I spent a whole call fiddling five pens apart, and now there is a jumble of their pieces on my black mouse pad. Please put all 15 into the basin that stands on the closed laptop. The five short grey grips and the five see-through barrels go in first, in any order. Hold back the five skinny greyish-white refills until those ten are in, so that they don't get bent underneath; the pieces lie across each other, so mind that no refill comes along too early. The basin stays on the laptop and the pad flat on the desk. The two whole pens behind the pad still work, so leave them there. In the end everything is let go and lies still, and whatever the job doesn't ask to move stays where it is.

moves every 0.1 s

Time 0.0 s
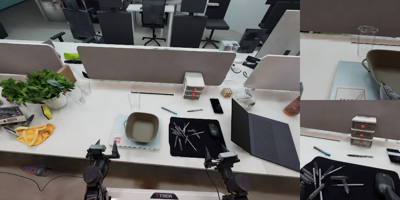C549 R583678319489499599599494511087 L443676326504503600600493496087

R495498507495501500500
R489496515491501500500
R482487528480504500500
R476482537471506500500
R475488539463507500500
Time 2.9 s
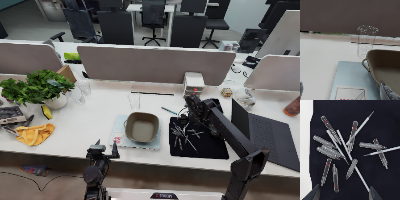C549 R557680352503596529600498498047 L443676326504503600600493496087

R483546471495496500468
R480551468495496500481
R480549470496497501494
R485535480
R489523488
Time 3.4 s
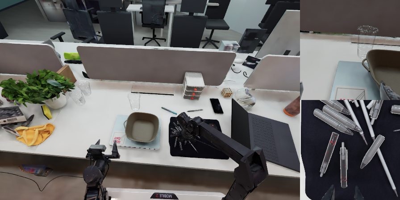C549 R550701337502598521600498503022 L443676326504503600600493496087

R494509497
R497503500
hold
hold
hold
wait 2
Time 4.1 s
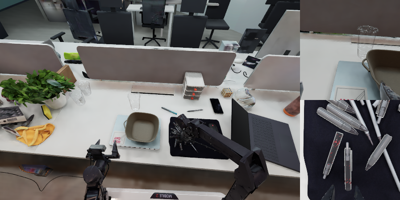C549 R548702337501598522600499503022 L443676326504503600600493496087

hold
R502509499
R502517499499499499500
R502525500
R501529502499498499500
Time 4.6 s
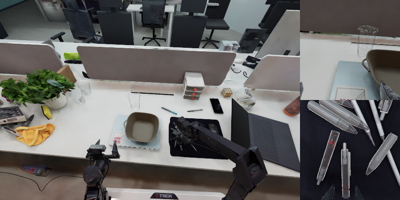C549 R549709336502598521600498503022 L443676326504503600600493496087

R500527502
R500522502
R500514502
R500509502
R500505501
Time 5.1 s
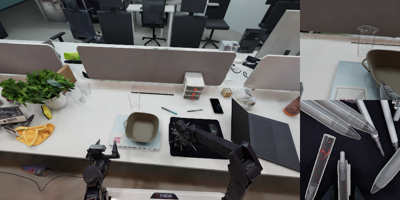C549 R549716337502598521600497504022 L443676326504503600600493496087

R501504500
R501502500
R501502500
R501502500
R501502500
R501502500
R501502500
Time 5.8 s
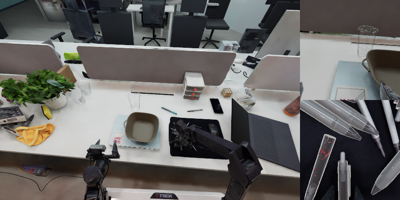C549 R549717337502598521600497504022 L443676326504503600600493496087

R501502500499500500478
R500503500499500500478
R502503498499500499491
R502502498500500499492
R502494498500500499492
R502486499
R499466499
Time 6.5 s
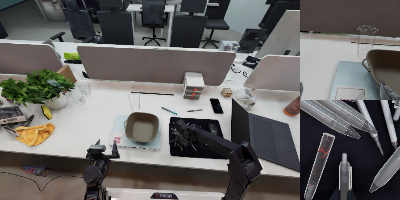C549 R549716336502598520600497505009 L443676326504503600600493496087

R493447502
R490452502
R492466499
R496483497
R498493497
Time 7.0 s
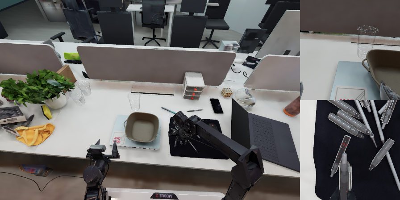C549 R546699338501598521600497506009 L443676326504503600600493496087

R500498498
R499497499
R499497499
R499497499
R498497499
R499497500
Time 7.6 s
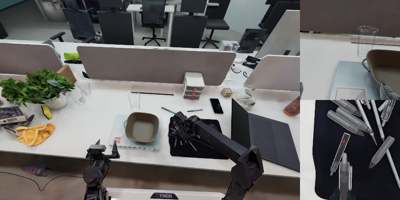C549 R546699338502598520600497505009 L443676326504503600600493496087

R499498500
hold
hold
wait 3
R495494500
R491488500
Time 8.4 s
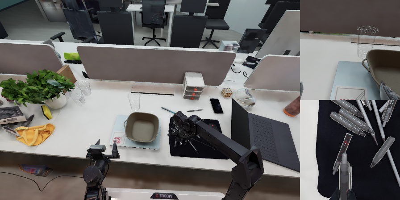C549 R544696338501598521600498505009 L443676326504503600600493496087

R477476499502496501492
R467470496504491500492
R453469495508485501492
R446474495511481501492
R446484496510481501492
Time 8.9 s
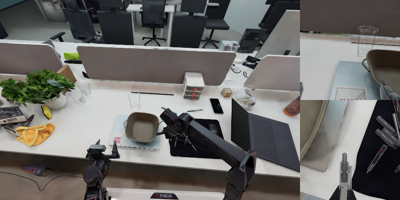C549 R526683337494595532598499521009 L443676326504503600600493496087

R448491498510484501492
R463497501507490500492
R475500502504494500492
R490501504
R497502503
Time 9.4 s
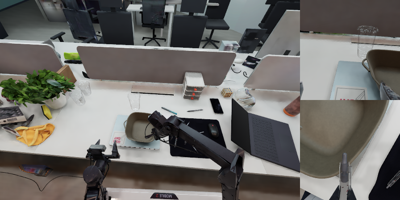C549 R510680337487591538593498536009 L443676326504503600600493496087

R499502502
R499502502
R499502502
R499502502
hold
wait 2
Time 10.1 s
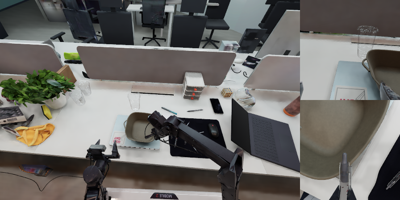C549 R510681337487591539593497537009 L443676326504503600600493496087

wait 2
R491500506500499500492
R482500512500497501492
R464511522498491503492
R449520529497485505492
R448538529496484505492
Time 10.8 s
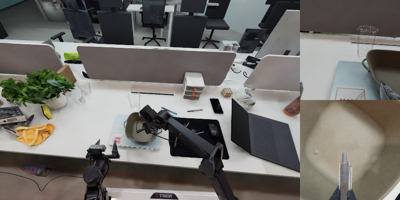C549 R494686349478590537588502547009 L443676326504503600600493496087

R454549524496485504492
R468548515498490503492
R480544508499495502492
R488527504
R493518502
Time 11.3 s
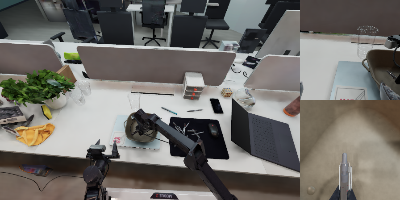C549 R484707356473591532583505556009 L443676326504503600600493496087

R496508499
R497501499
R497497499
R498498498
R498498498
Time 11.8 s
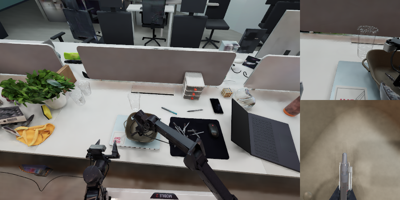C549 R484708356472590533583505556009 L443676326504503600600493496086

R498498498
R499498498
R499498499
R500498499
R500497500
R500498500
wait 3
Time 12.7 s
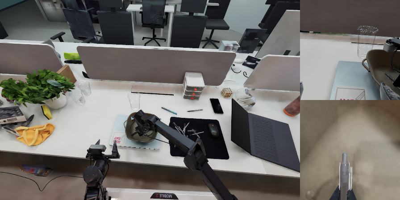C549 R483708355471590532582506557009 L443676326504503600600493496086

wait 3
R500499500500500500514
R500499500500500500513
R504490500500500500509
R507482500
R525464502500499499500
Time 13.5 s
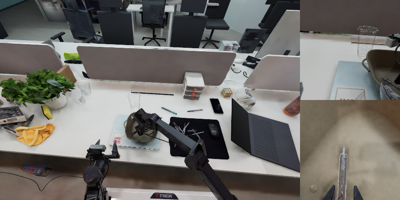C549 R485703355471590532582506557021 L443676326504503600600493496086

R542454503500497498500
R561460504499490496500
R573474506499484494500
R578493505498478491500
R578501504498473490500
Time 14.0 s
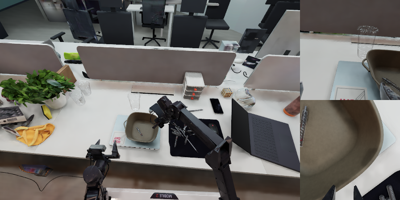C549 R517687358472593525569502572021 L443676326504503600600493496086

R575509501497469490500
R575514500497468491500
R575520501497469491500
R574523501498470491500
R568527500498473493500
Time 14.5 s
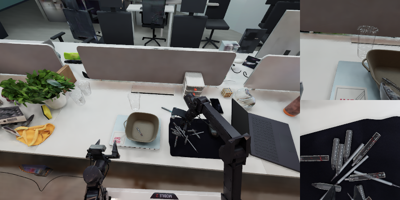C549 R555694359477597509532499595021 L443676326504503600600493496086

R563529500498477494500
R544524500498484497500
R528518500499489498500
R511512499499494499500
R503509498498497499500
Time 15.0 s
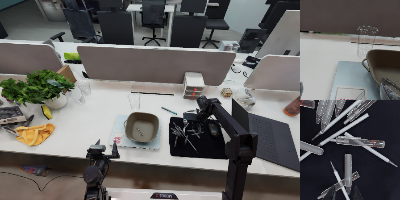C549 R572700359480598505514498599021 L443676326504503600600493496086

R500506498
R500506497
R500506497
R500506497
R501505497
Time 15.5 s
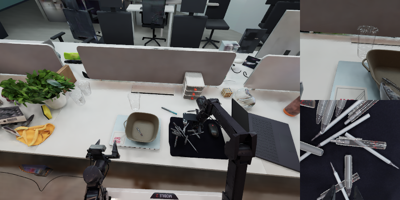C549 R572701359480598504513499599021 L443676326504503600600493496086

R501503498
R500502499
R500501499
hold
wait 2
R500506505500501501500
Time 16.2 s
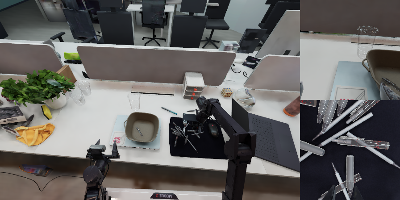C549 R572702359480598503513500599021 L443676326504503600600493496086

R501512509501502501500
R501521510502502501500
R500525508503502502500
R499523506502502502500
R499519505
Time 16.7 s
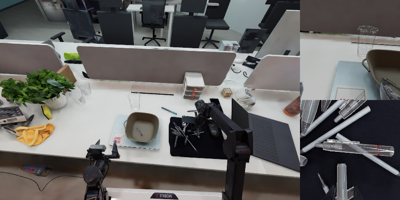C549 R572711361480598504514498599021 L443676326504503600600493496086

R498512504
R498508503
R498503502
R498501501
hold
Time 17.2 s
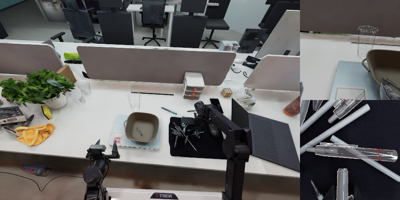C549 R572715361480598505514498599021 L443676326504503600600493496086

hold
hold
hold
hold
hold
hold
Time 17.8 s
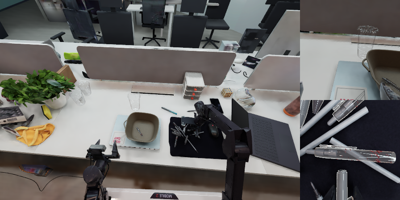C549 R572715361479598506515498599021 L443676326504503600600493496086

hold
R500501500500500500480
R500501500500500500480
R501501500500500500491
R501501500500500499491
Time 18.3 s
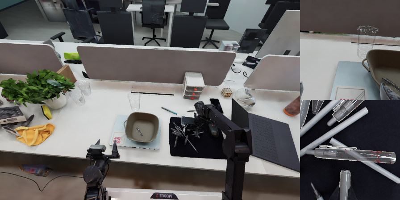C549 R572715361478597506515498599010 L443676326504503600600493496086

R501493500500500499491
R500486500
R497469499
R493455498
R491457496
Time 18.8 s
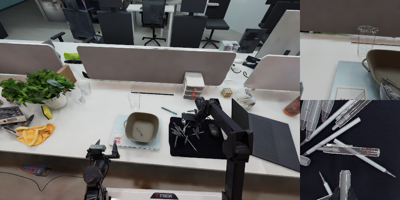C549 R570704362478597506515497599010 L443676326504503600600493496086

R491468495
R496484495
R499493497
R501498498
R501498500
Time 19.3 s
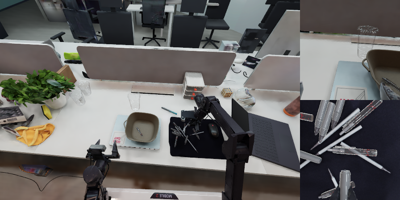C549 R568698361478597505515498599010 L443676326504503600600493496086

R501498500
R501497500
R501498500
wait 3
R490494500501501501491
R480490500
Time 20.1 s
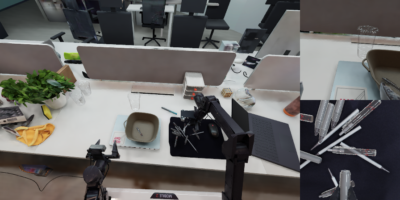C549 R566697362479598506516497599010 L443676326504503600600493496086

R457482500502505504491
R441478499503509505491
R428481499503513507491
R424485499503516508491
R424491502504518509491
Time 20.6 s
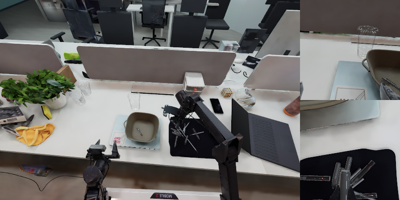C549 R535687362472595517530492595010 L443676326504503600600493496086

R423494504505519509491
R423503506505518509491
R423510505505517509491
R431525506504515507491
R438534506503512505491
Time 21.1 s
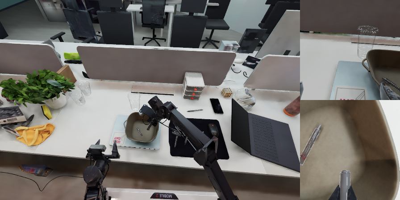C549 R498692363467589531552489585010 L443676326504503600600493496086

R457539507502508503491
R472539505501504502491
R485527507501502502491
R491519507
R496510505
